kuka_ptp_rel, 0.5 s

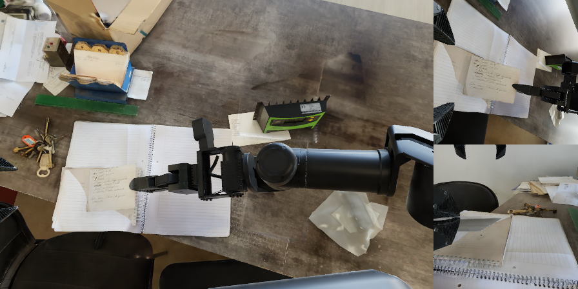R joints -60 -24 96 -95 -138 10 -7, 325 224 102, 3 91 -42, 6 -42 -90, 1. L joints -21 97 -58 -79 57 -35 -68, 322 441 168, 15 -75 -65, -98 -20 0, 80. Camera 158 41 800, 35 -2 -94, -6 -100 0

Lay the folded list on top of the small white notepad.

R: PTP_REL {A1 3.05, A2 7.87, A3 -0.10, A4 7.30, A5 1.08, A6 -3.92, A7 -0.41}
R: GRIP(0.0)
L: GRIP(80.6)
